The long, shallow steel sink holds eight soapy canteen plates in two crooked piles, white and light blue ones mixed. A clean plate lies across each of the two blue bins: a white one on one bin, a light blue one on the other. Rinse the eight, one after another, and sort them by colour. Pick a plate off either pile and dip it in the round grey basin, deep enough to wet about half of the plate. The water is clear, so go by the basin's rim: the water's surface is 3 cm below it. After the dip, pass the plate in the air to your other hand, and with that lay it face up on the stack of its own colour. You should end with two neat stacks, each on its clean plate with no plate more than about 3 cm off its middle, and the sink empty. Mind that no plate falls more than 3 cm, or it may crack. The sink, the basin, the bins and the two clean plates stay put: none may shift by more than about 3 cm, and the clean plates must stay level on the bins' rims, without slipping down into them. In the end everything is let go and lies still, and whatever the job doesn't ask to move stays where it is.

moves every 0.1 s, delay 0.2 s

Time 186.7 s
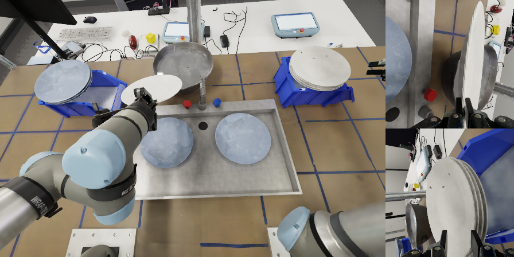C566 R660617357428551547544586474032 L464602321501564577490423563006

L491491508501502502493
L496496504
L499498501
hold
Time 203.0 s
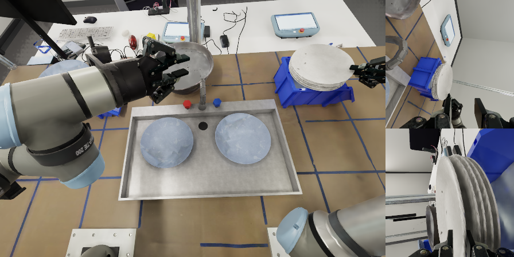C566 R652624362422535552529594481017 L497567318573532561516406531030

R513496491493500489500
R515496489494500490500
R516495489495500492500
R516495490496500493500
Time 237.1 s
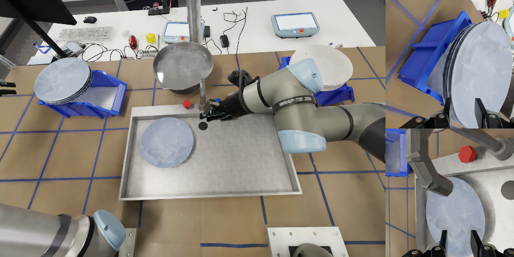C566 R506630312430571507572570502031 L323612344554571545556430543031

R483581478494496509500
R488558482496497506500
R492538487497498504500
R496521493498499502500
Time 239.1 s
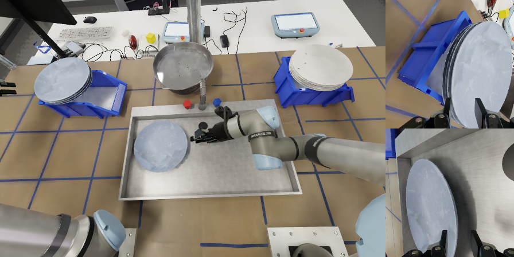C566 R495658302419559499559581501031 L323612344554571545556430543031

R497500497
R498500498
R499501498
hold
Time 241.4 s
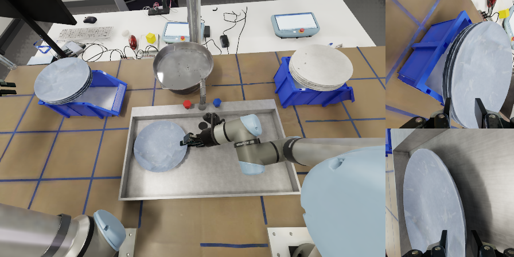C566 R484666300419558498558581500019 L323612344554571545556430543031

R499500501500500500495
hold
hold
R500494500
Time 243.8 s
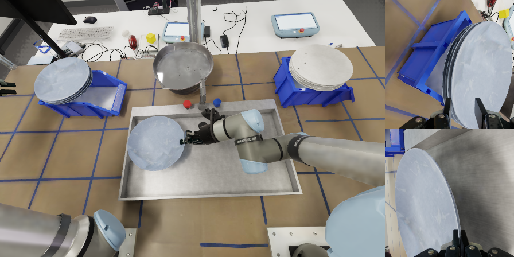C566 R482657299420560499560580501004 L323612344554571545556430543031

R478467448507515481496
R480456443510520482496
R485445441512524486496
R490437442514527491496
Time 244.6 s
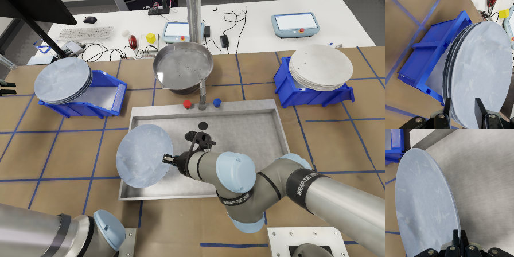C566 R475636274440574531575565490004 L323612344554571545556430543031

R505468479506512504496
R503481488503507502496
R502491494502504501496
R501496497
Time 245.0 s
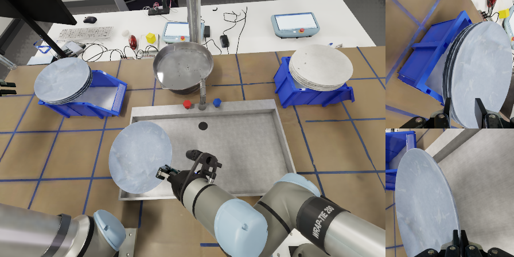C566 R476625267443569544571569484004 L323612344554571545556430543031

R501498499
hold
R500499504
R497498516498502499496
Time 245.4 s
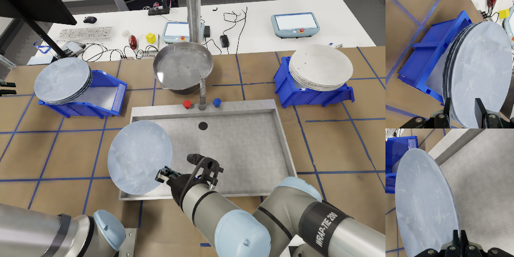C566 R476624266443569546571569484004 L323612344554571545556430543031

R493496535497504498496
R491494558494507497496
R489491581492509496496
R491488602490512495496
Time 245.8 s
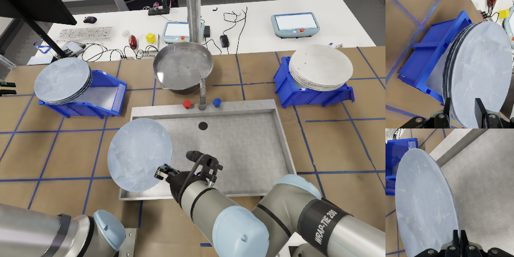C566 R475623271445570546571568481004 L323612344554571545556430543031

R495485619489514494496
R502483632487516493496
R504486605490513494496
R512485610489514494496
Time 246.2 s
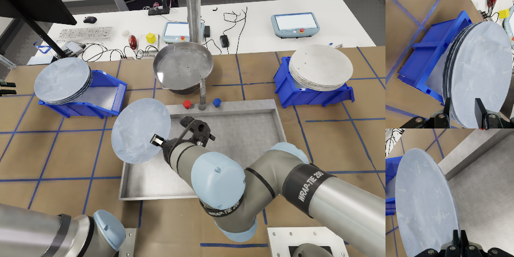C566 R473620296453576545571563469004 L323612344554571545556430543031

R520483613488515494496
R530481622487517494496
R527485597489514495496
R534484597489514496496
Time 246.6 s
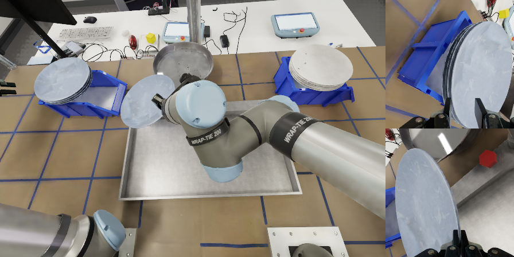C566 R475615323462582543569556455004 L323612344554571545556430543031

R540484594488514496496
R546484594488515496496
R550484590488515496496
R549486579489513496496
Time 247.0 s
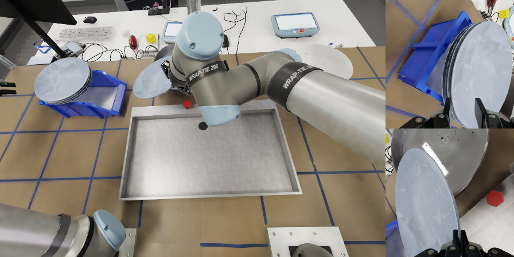C566 R483611346470587540565549442004 L323612344554571545556430543031

R544488564490511497496
R534492546493508498496
R523496529495505499496
R514499517497503499496
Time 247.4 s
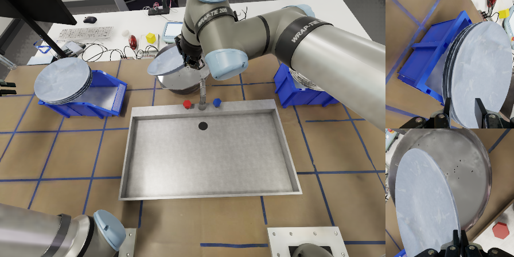C566 R494607364477591535560541431004 L323612344554571545556430543031

R508501509
R505502505
R503502503
R502502503
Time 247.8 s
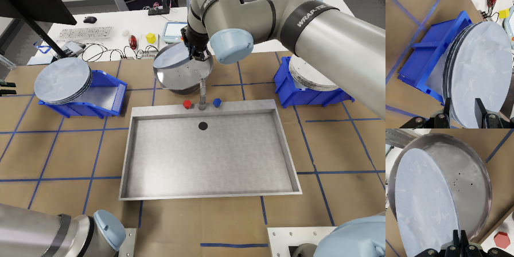C566 R497606368479592533558539429004 L323612344554571545556430543031

R502502502
R501502502
hold
hold
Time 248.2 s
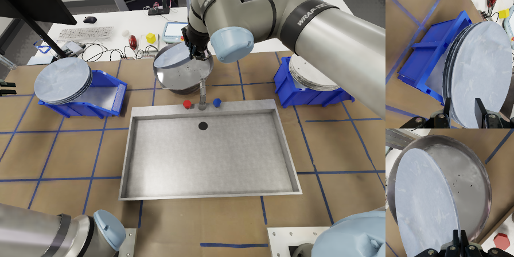C566 R498607368479592533558539429004 L323612344554571545556430543031

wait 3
R500506503499500499496
R500523513495499495496
R502546525490498491496
R503568533486496486496
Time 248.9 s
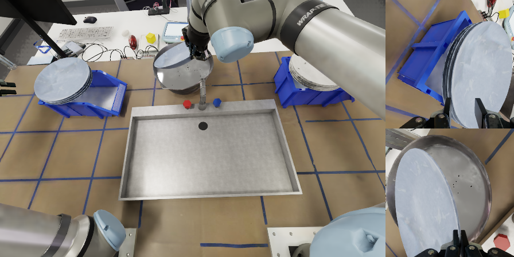C566 R498608369479592532558538428004 L323612344554571545556430543031

R504578535484495485496
R504571529486495486496
R503551519490497490496
R502532511494498494496
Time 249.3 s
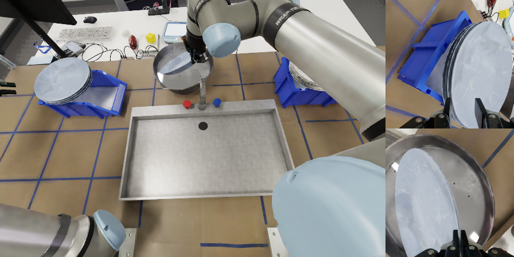C566 R498623377489597521564523427004 L323612344554571545556430543031

R501517505497499497496
R500508502
R500504500
R500502500
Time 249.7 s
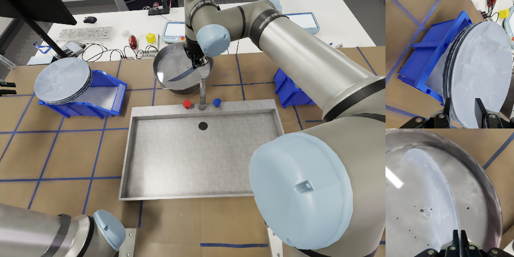C566 R499631380493598516566517427004 L323612344554571545556430543031

hold
hold
hold
hold
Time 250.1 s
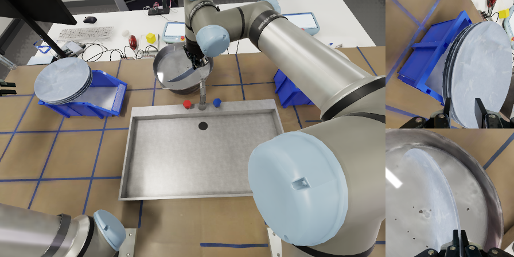C566 R499631380493598516566516427004 L323612344554571545556430543031

hold
R500496497500499501496
R502485491500497505496
R505469480501494510496
R509448467502491517496
R512430453504488523496
R514417437507484529496
R514408423510482532496
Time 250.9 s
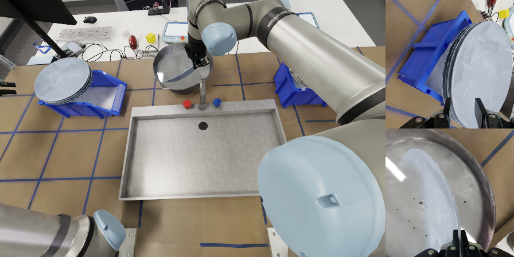C566 R500624374483597516568523431004 L323612344554571545556430543031

R514404411513480534496
R510426428512485526496
R509430423514485526496
R507436422515486524496
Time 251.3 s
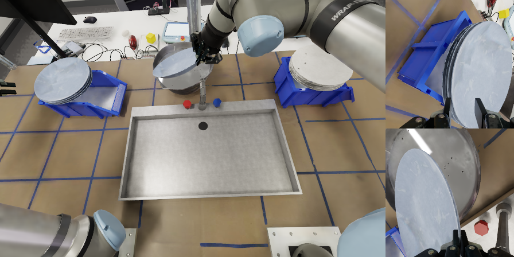C566 R503603356456588518569546444004 L323612344554571545556430543031

R506439420516486524496
R505446425515487521496
R504459440513490517496
R503473459509493511496
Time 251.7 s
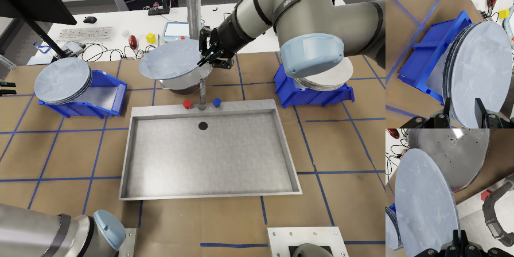C566 R505588338438575521564565458004 L323612344554571545556430543031

R502484476506496507496
R501491487503498503496
R501495494
R501497497
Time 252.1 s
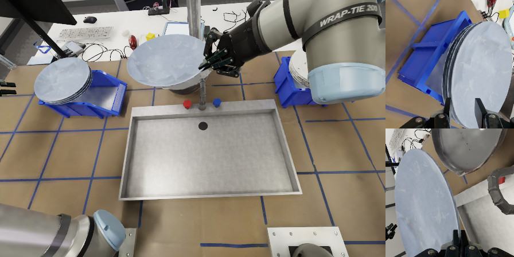C566 R505582329430568523560573466004 L323612344554571545556430543031

R501498499
R501498499
hold
L514495504500501499500
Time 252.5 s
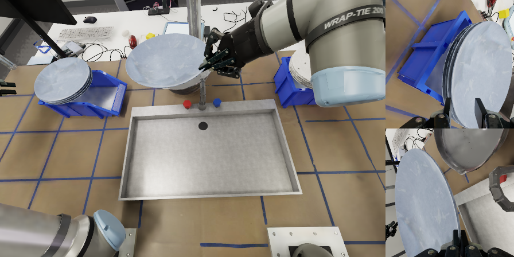C566 R505581328430567523559573467004 L323612344554571545556430543031

L553482513500505498500
L610462523499511496500
L604464521499510497500
L654448520499515495500
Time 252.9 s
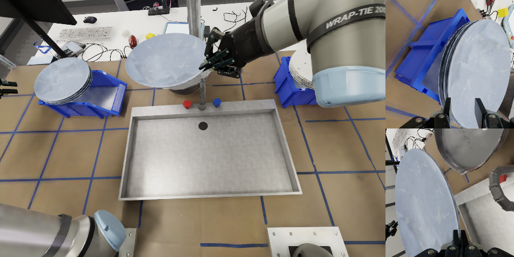C566 R506581328430567523559573467004 L330610346556571544556429542031

L622459512499512496500
L669446503498517494500
L633458499498513496500
L601468496499510497500
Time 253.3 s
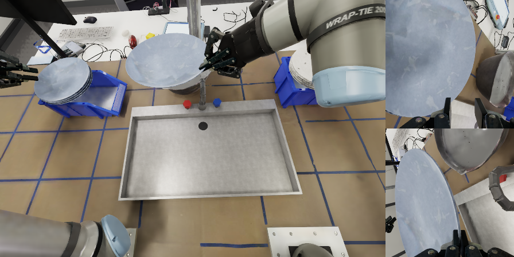C566 R506581328430567523559573467004 L362600351563569536558427536031

L635459483498514496500
L605468484498511497500
L650456466497515495500
L618466470497512496500
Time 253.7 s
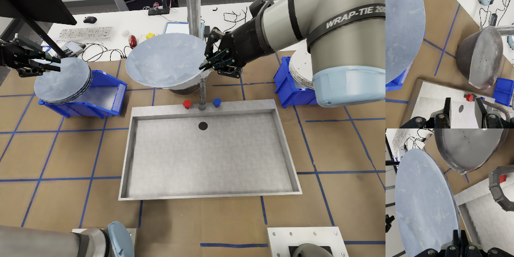C566 R506581328430567523559573467004 L393590349569567528559426531031

L640460454497515495500
L605470462497511497500
L609469454497512497500
L590475458498510497500
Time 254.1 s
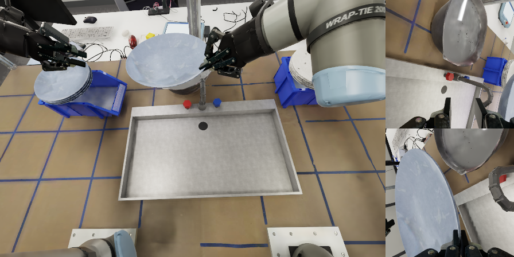C566 R506581328430567523559573467004 L424581341574565519560424526031

L566481467498508498500
L542488477499505499500
L523493487499503499500
L511496493
